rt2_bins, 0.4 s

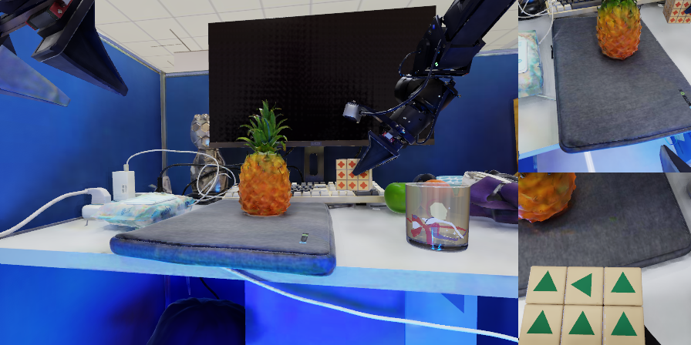R 488 -198 107, 27 62 -74, 91 -42 -2, 58. L 235 164 195, 79 -40 -46, -44 -90 3, 88. Camera -40 -9 123, 100 1 -4, 1 -100 -1

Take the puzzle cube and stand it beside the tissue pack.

0 98 137 148 129 128 146 141 136 117 127 124 124 102 0
